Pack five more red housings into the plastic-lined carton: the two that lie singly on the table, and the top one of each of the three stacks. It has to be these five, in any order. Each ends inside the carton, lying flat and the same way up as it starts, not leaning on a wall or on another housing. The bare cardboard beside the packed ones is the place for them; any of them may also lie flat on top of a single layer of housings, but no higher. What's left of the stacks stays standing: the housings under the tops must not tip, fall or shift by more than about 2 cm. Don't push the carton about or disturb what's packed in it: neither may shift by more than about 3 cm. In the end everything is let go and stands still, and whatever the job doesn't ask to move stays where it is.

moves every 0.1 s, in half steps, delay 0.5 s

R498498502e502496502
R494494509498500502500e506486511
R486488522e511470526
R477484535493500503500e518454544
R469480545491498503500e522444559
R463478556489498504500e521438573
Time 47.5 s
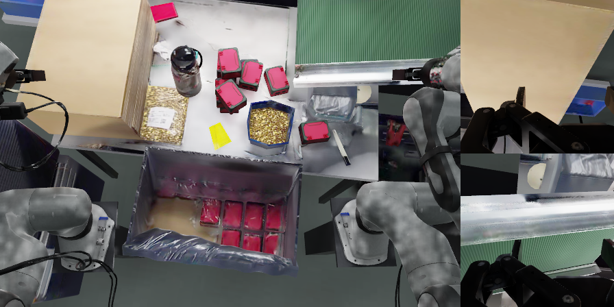C573 R626727375499587549400501496088e617684225 L363727372499588548400501497088e379683222

R454478565487500504500e521434587
R440482574487498504500e516436601
R426488582486498501500e510438612
R417498589486498501500e502444624
R402508592484498501500e494452635
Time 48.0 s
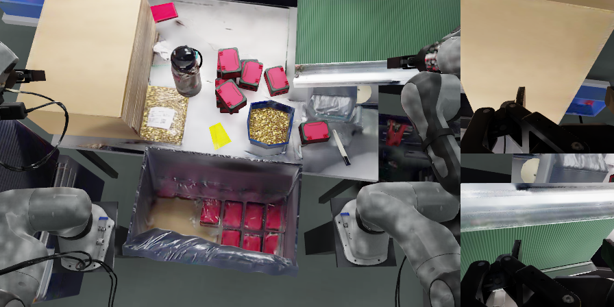C573 R621723383497589545400499495088e620675234 L363727372499588548400501497088e379683222

R390518592484498501500e482464641
R376530589484496501500e470478645
R365542585486496499500e457492645
R356558575484498499500e446506641
R350570564484498497500e435520635
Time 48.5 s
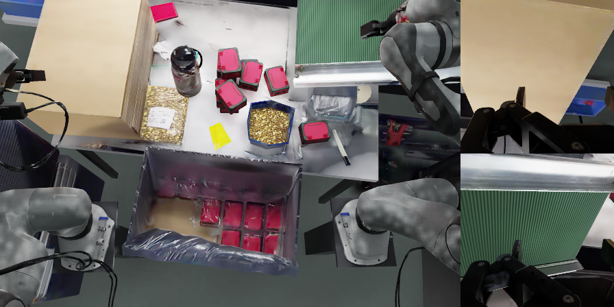C573 R602721403494594534400496493088e622660262 L363727372499588548400501497088e379683222

R346580553484496497500e428534627
R347588539486496497500e425544612
R353594524487498496500e419554597
R362596511489498496500e420560581
R376596502489498496500e424564570
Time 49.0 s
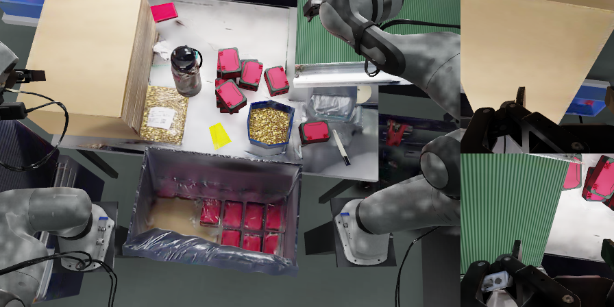C573 R566734424494598520401496491088e612658298 L363727372499588548400501497088e379683222

R386592491491498496500e431564557
R401584486491498494500e437562543
R420572483492498497500e447556533
R440558485494500497500e459546523
R457542488496500497500e473532515
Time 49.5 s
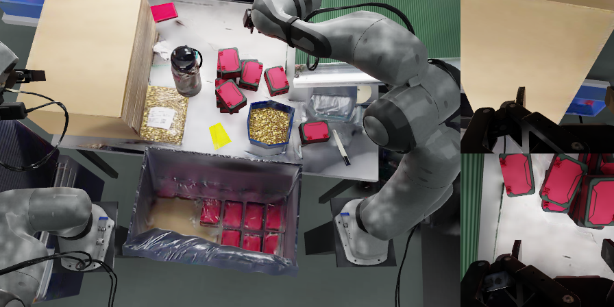C573 R527759431496600507401497487088e592670325 L363727372499588548400501497088e379683222

R475524493e484520509
R492508501e493508505
R502498502
R504498503
hold
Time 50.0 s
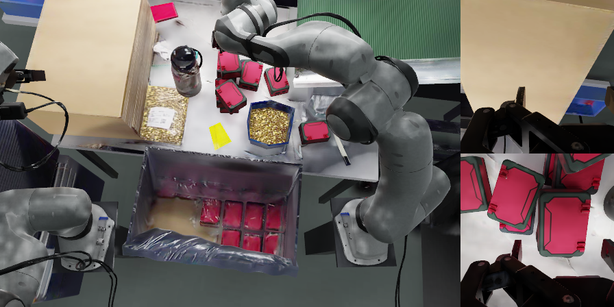C573 R504780426500600501401500486088e578683334 L363727372499588548400501497088e379683222

hold
R502522498
R500544498
R498556500
R498546502
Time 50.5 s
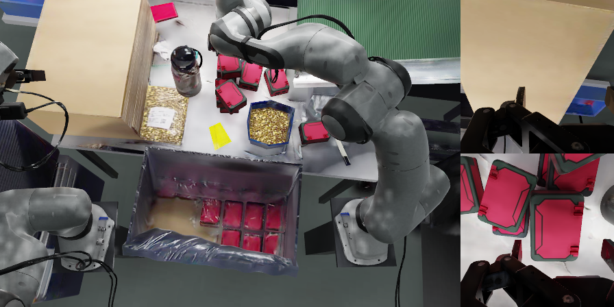C573 R502782426500600500401500486088e576686335 L363727372499588548400501497088e379683222

R498528502
R498514502
R498516502
R498516502
R498518502
R498516502
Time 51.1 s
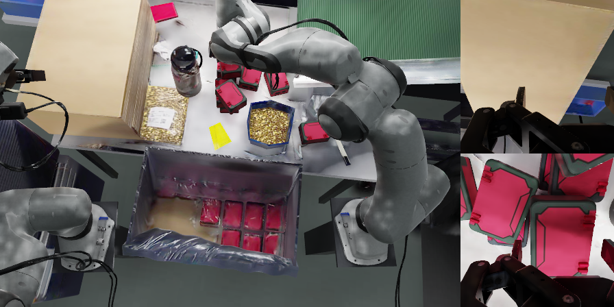C573 R503792425501600500401501485088e575688337 L363727372499588548400501497088e379683222

R500516500
R500516500
R498514502
R498508502
hold
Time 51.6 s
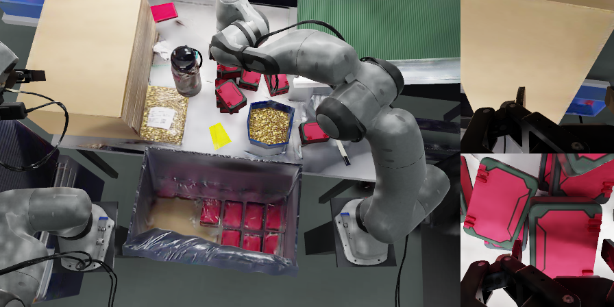C573 R503796425501600500401501485088e574690338 L363727372499588548400501497088e379683222

hold
hold
R498500502500500500460
R498500502500500500460
R500500502500500500460
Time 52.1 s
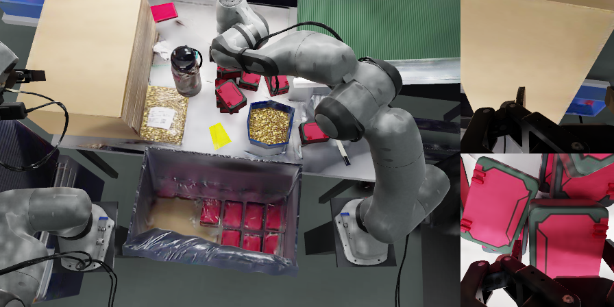C573 R503799425501600500401501485088e574691338 L363727372499588548400501497088e379683222

R500500500500500500460
R502474500500500500460
R502450500500500500460
R501422494498500500460
R500416488498502500490
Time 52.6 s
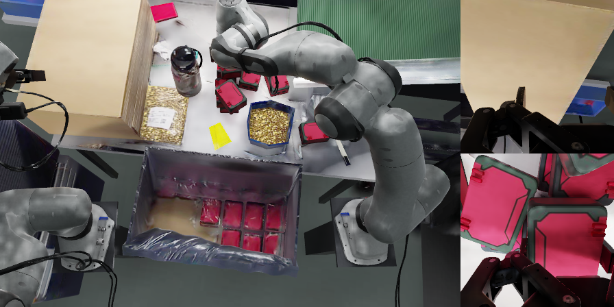C573 R502798425500600500401500485073e574691338 L363727372499588548400501497088e379683222

R495422473500504500490
R493428458
R498462467
R504490491
R505510507
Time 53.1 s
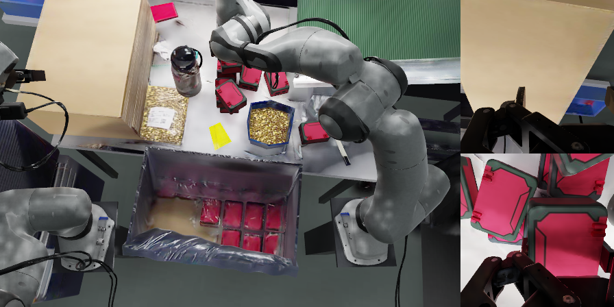C573 R502787425500600500401500486072e576687336 L363727372499588548400501497088e379683222

R499504506
R498494502
R500496500
hold
hold
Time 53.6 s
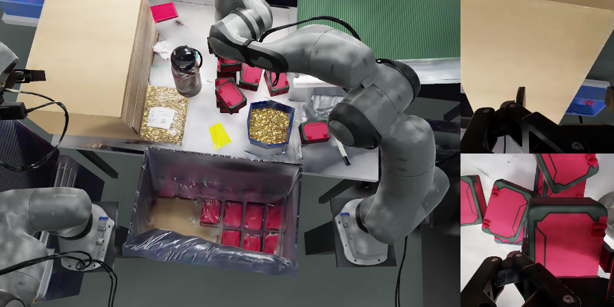C573 R502776419500600500401500488072e578681331 L363727372499588548400501497088e379683222

hold
R497486473500502500490
R493474448500504500490
R492476452
R494488456
R494502452500504500490
R490502433
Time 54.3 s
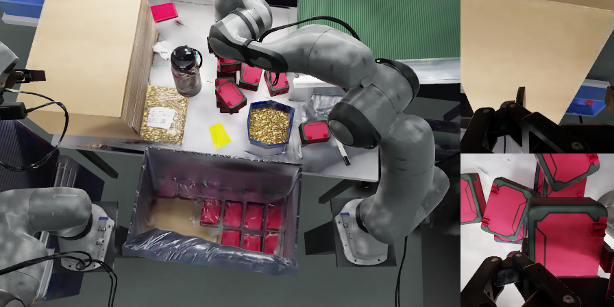C573 R501776419500600500401500488072e578680330 L363727372499588548400501497088e379683222

R489500429502504500490
R491510435
R491514437500502502490
R489514435500504502490
R489512435
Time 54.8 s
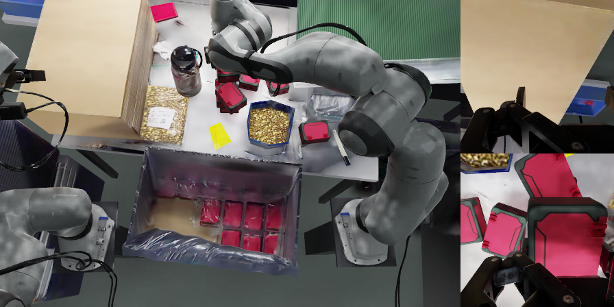C573 R499772405501600499400501490072e581674323 L363727372499588548400501497088e379683222

R489514435502502500490
R489514437502504500490
R491514437
R491516437500504500490
R491516437
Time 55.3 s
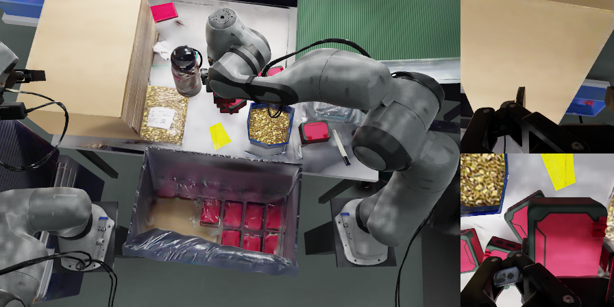C573 R497774387500600499400500493072e584668315 L363727372499588548400501497088e379683222

R489514439500504502490
R491514439
R491516437500504500490
R489516435
R487516437502502500490
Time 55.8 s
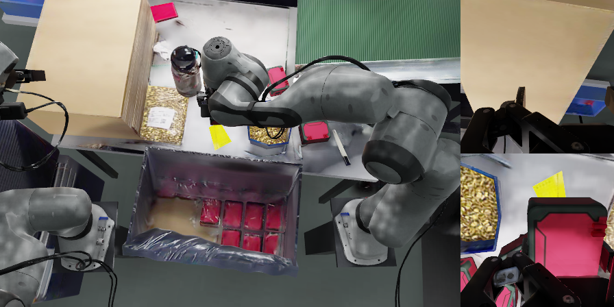C573 R494778369501600500400501496072e586665309 L363727372499588548400501497088e379683222

R491516439502504502490
R491516437
R489516437500504502490
R489516437
R489518439500504500490
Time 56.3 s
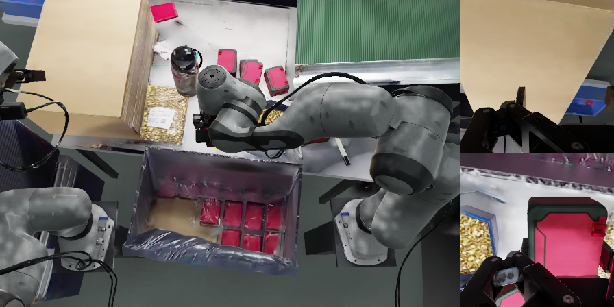C573 R491782352501600499400501499072e586664304 L363727372499588548400501497088e379683222

R489518437
R489520439502504500490
R488526441
R490532443500502502490
R488534445500504502490
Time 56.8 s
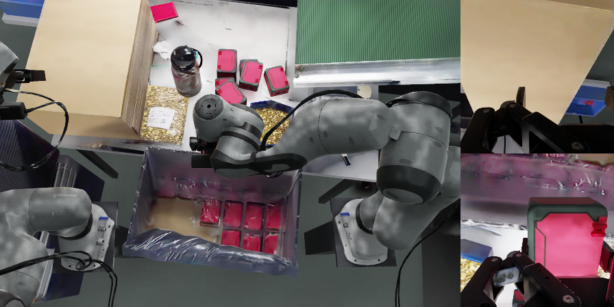C573 R489787335500600500400500502072e586663300 L363727372499588548400501497088e379683222

R489540449
R489544449500504500490
R490550455
R489552461
R490558468500504500490
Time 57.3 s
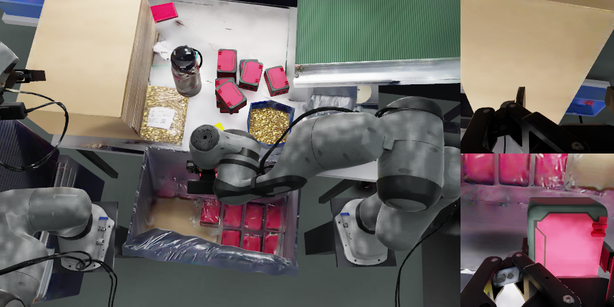C573 R487793318500600500400500504072e584664297 L363727372499588548400501497088e379683222

R491562470
R492564478502504502490
R493564482
R494566487500504500490
R494568491
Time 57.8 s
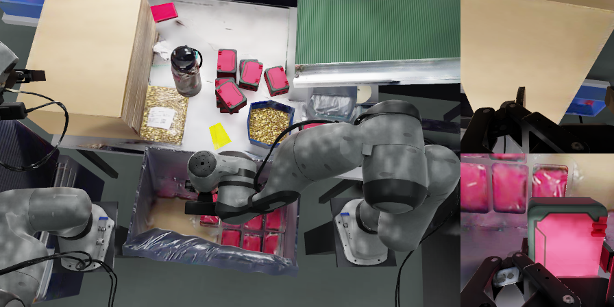C573 R485805306501600500400501507072e576667297 L363727372499588548400501497088e379683222

R492538499
R494534501502502502490
R498534502
R498546500
R496530501
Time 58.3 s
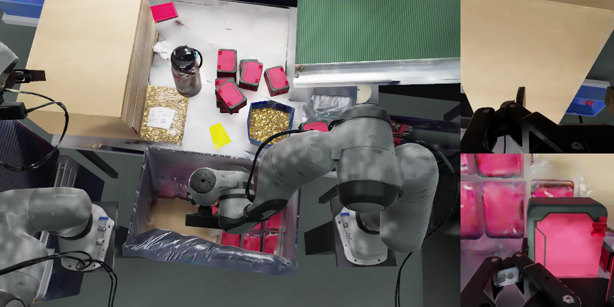C573 R484822300501600499401501510072e566674298 L363727372499588548400501497088e379683222

R493516503
R498516502
R500524500
R495522503
R495516503
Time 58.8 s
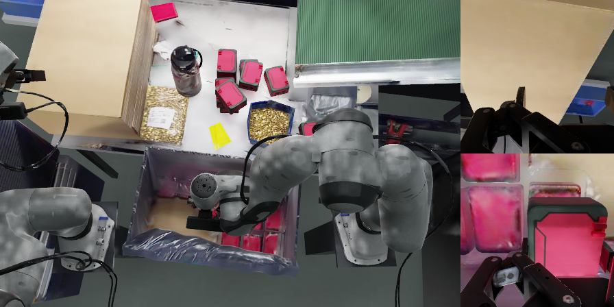C573 R484832299500600500401500511072e560680299 L363727372499588548400501497088e379683222

R495514503
R498516502
R497516504
R498512502
R496504501
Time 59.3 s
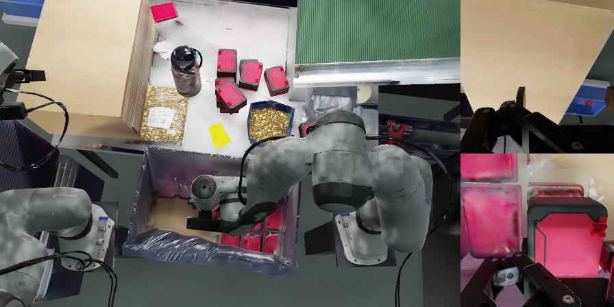C573 R484837299500600500401500511072e557683299 L363727372499588548400501497088e379683222

R496500501
R497500504
hold
hold
hold
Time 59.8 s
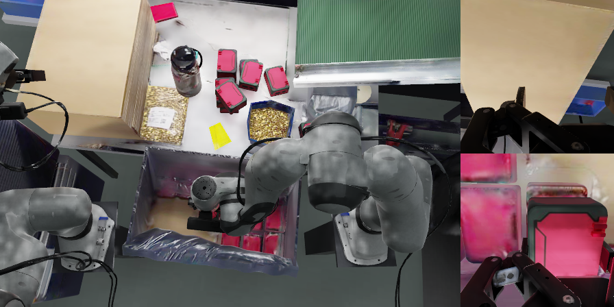C573 R484839299500600500401500511072e555685300 L363727372499588548400501497088e379683222

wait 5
R500502500500502500517
R500500500500502500517
R501456506500498500517
R504412513500494500510
R518390536500488498500
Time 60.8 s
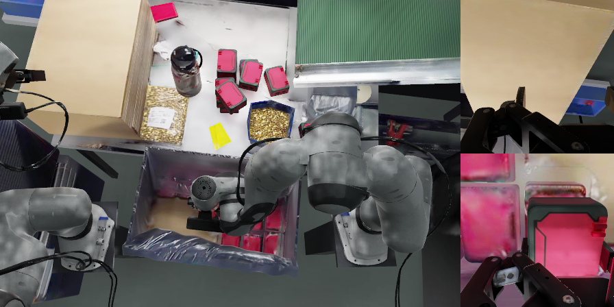C573 R483839300500600500401500511072e556685299 L363727372499588548400501497088e379683222

R529404554498484498500
R529424566498482500500
R527424566498482500500
R528418560498482498500
R527420562498482498500
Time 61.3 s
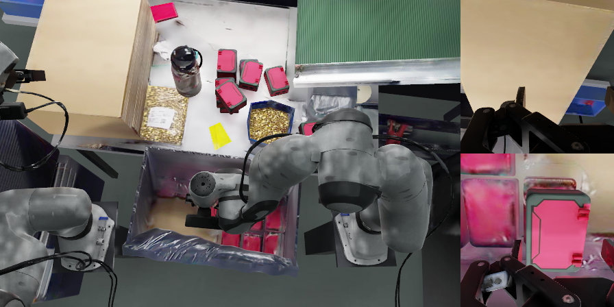C573 R483828302500600501400500508088e561679299 L363727372499588548400501497088e379683222

R526424568498482500500
R528426568498482500500
R528430572498482500500
R525432576498482500500
R520450569498486500500
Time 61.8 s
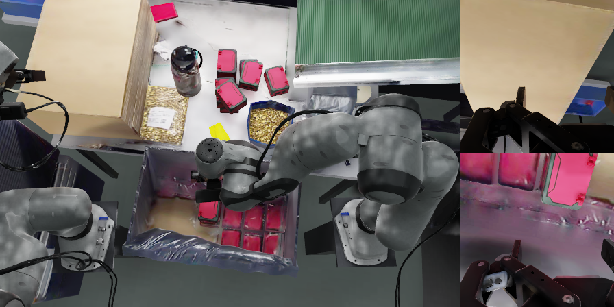C573 R489806320500600501400500491088e578667301 L363727372499588548400501497088e379683222

R516464556498488500500
R513474549500488500500
R515474553500490500500
R516478560500490498500
R514482559498490498500
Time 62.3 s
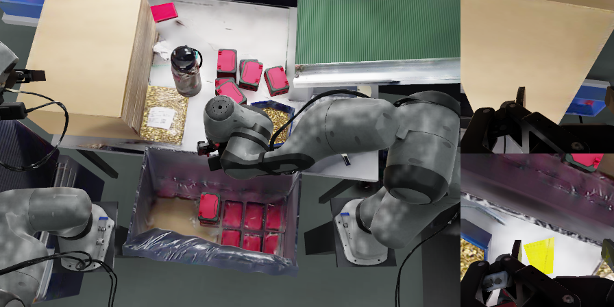C573 R495787340500600500403500475088e590661300 L363727372499588548400501497088e379683222

R509490561498488500500
R509494563498488500500
R509500563500490500500
R507502562500490500500
R507506564500488500500
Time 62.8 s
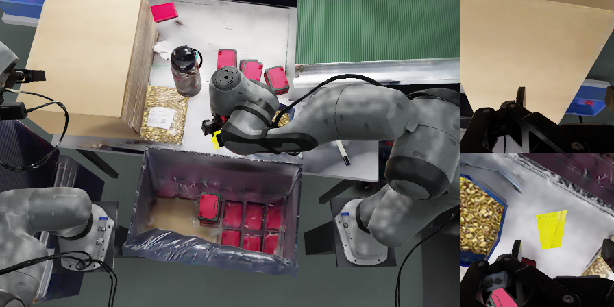C573 R499780355500600500406500465088e592661302 L363727372499588548400501497088e379683222

R509506565498488500500
R505504538498494498500
R502502531500496498500
R501502531500492500500
R507504542500494500500
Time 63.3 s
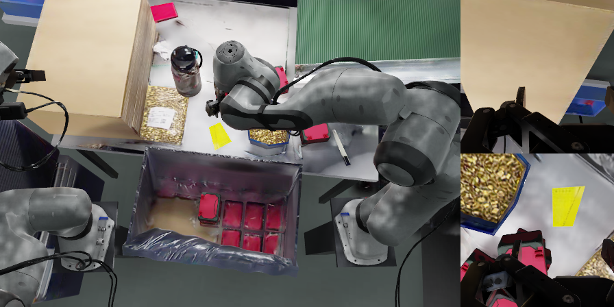C573 R501779372500600500411500455088e590663308 L363727372499588548400501497088e379683222

R506504525
R500500512498496500500
R501498514
R504502523500498500500
R503504517500496500500
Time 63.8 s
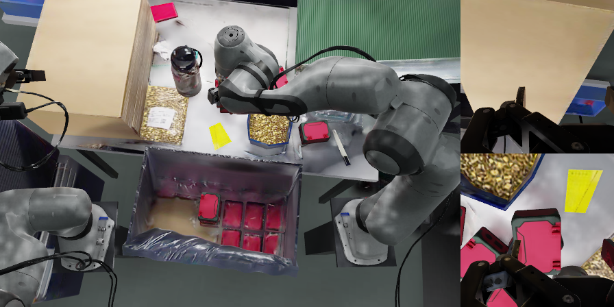C573 R502780383500600501414500449088e587666313 L363727372499588548400501497088e379683222

R500502510
R501500514
R503502517500498500500
R504504513
R503502507
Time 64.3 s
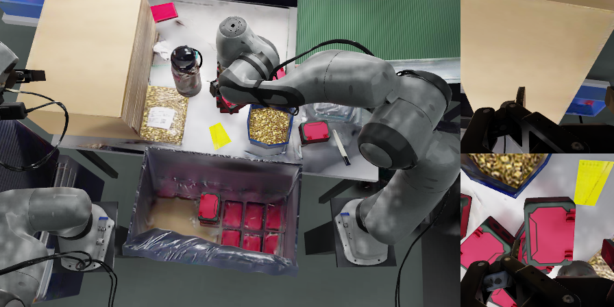C573 R503781389500600500416500446088e586668316 L363727372499588548400501497088e379683222

R502500502
hold
hold
R500524498498498500500
R500546498
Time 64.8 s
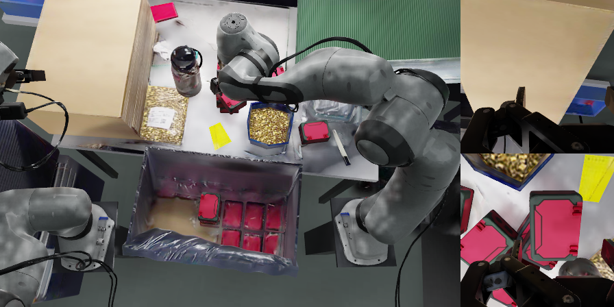C573 R503781392500600500417500445088e586669318 L363727372499588548400501497088e379683222

R500538500
R500530502
R500524500
R500536498
R498524502
R500512500
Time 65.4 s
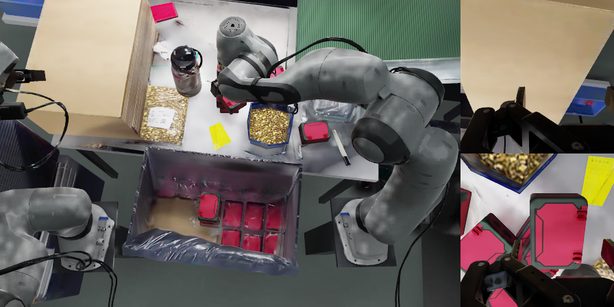C573 R504787392501600499417500444088e584670320 L363727372499588548400501497088e379683222

R500510500
R502518500
R500518502
R500514500
R500514500
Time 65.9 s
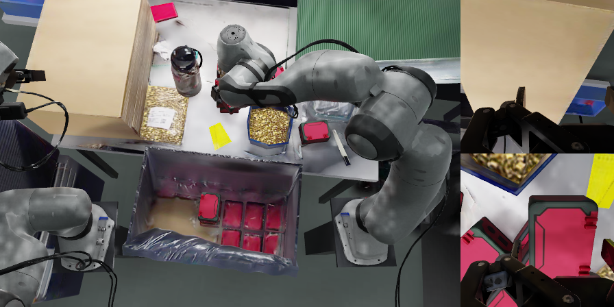C573 R503793392500600499417500444088e582672322 L363727372499588548400501497088e379683222

R500516500
R500510502
hold
hold
hold
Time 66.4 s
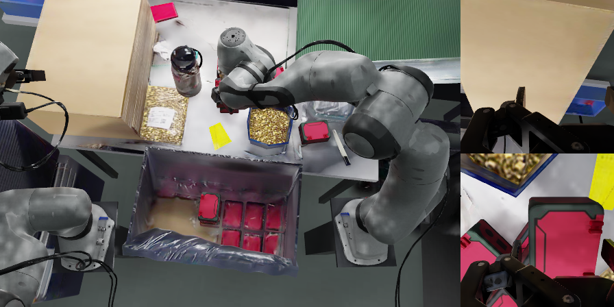C573 R504797392500600499417500444088e582673323 L363727372499588548400501497088e379683222

hold
R500498498502498500460
R500500498502498500460
R500500498500500500460
R500500502500500500460
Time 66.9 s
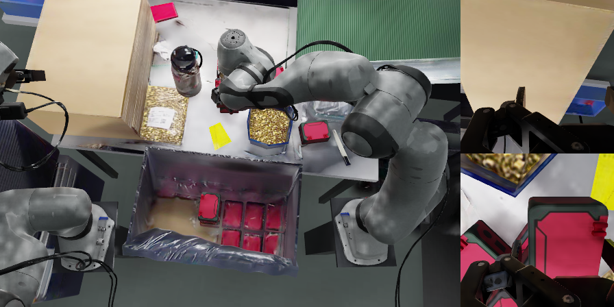C573 R503799392500600499417500444088e581674323 L363727372499588548400501497088e379683222

R498470500500498500460
R495440495500498500460
R497450493498498500460
R499484494
R500514500
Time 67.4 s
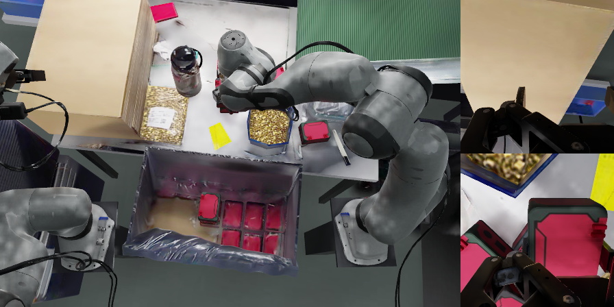C573 R504798392500600500417500444072e581673323 L363727372499588548400501497088e379683222

R498506502
R500494500
hold
hold
hold
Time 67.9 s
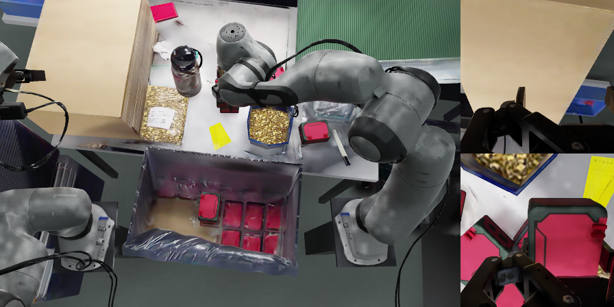C573 R503791391500600499418500442072e583671320 L363727372499588548400501497088e379683222

hold
hold
hold
R479492480500494500490
R463482459500488500490
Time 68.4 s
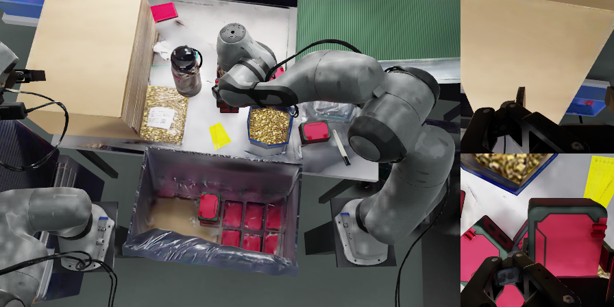C573 R503791391500600500418500442072e583671320 L363727372499588548400501497088e379683222

R454480443500488498490
R461484446500488498490
R462490452500488500490
R460494450500488500490
R459494448500488498490
R459494448500488498490
R460496450500488498490
R462498450500488500490
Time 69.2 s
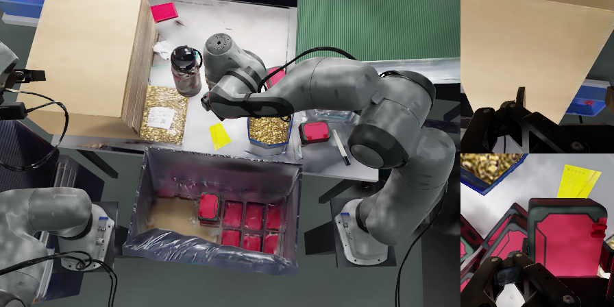C573 R493788380500600500425500434072e581671317 L363727372499588548400501497088e379683222

R463502447500488500490
R463502445502488500490
R466506443502488498490
R468506443500488498490
R472508444500488498490
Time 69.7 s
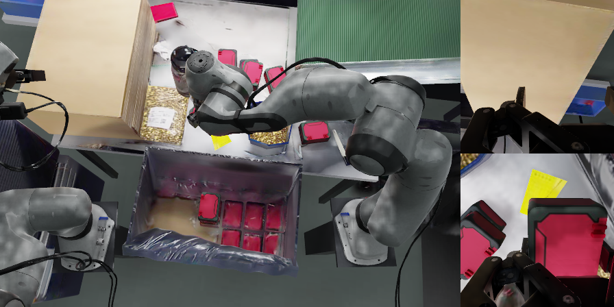C573 R482786366500600499434499425072e578671314 L363727372499588548400501497088e379683222

R474510444500488500490
R477512439500488500490
R477514439502488500490
R480516442502488500490
R481518440502488500490
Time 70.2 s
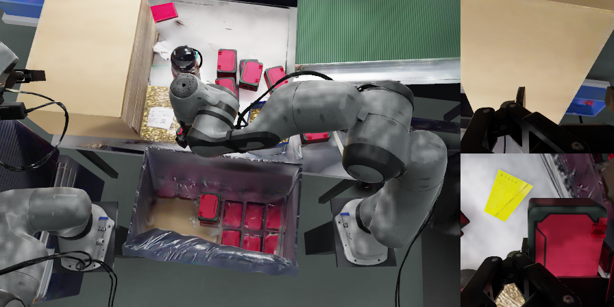C573 R472788350500600500443500418072e575672312 L363727372499588548400501497088e379683222

R484520440500488500490
R485522438500488498490
R486526441500488500490
R486530443502488500490
R489538449502488500490
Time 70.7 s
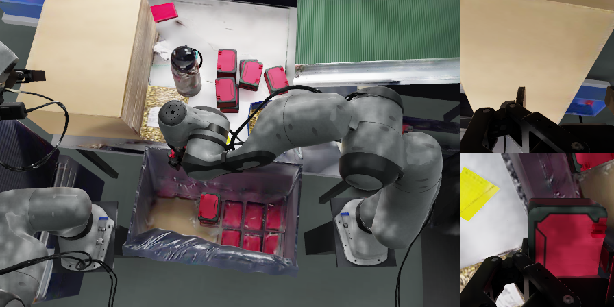C573 R466791333500600500454500411072e571673309 L363727372499588548400501497088e379683222

R491544452502488500490
R489550457500488500490
R491554462500488500490
R492558468500486500490
R491560472502486500490
